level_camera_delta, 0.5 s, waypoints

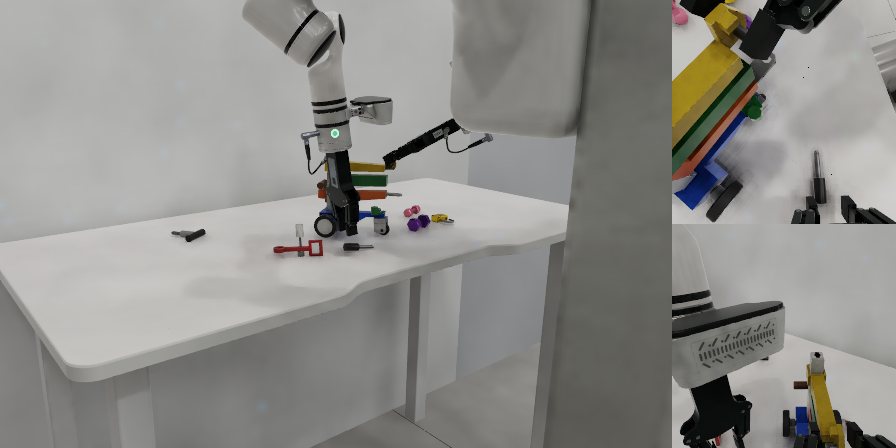R 107 165 1122, -84 50 22, 26 1 97, 30. L 20 269 1011, 14 99 6, 42 0 -91, 27. Camera 318, 0 26 97, 100 0 0

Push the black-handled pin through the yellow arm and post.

R490507503500500500501 L501512501500500500499
